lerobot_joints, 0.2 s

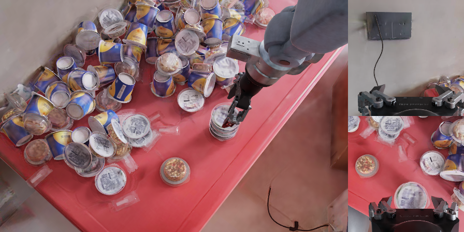R joints -87 -64 2 117 114 2 -20, 367 -382 102, 23 14 -96, 51 -86 -1, 82. L joints 57 -44 -18 -131 -58 34 -33, 541 201 231, 94 -17 -28, -18 -98 0, 104. Camera 134 49 892, 35 -37 -86, -73 -69 0
{"right_j1.pos": -87.3, "right_j2.pos": -64.1, "right_j3.pos": 1.8, "right_j4.pos": 117.3, "right_j5.pos": 114.3, "right_j6.pos": 1.7, "right_j7.pos": -19.7, "right_grip.pos": 79, "left_j1.pos": 56.9, "left_j2.pos": -44.2, "left_j3.pos": -17.6, "left_j4.pos": -131.2, "left_j5.pos": -57.6, "left_j6.pos": 33.7, "left_j7.pos": -33.1, "left_grip.pos": 100}

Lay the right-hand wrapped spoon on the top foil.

{"right_j1.pos": -81.8, "right_j2.pos": -66.4, "right_j3.pos": -1.5, "right_j4.pos": 116.2, "right_j5.pos": 113.7, "right_j6.pos": -0.6, "right_j7.pos": -25.3, "right_grip.pos": 39, "left_j1.pos": 56.9, "left_j2.pos": -44.2, "left_j3.pos": -17.6, "left_j4.pos": -131.2, "left_j5.pos": -57.6, "left_j6.pos": 33.7, "left_j7.pos": -33.1, "left_grip.pos": 100}
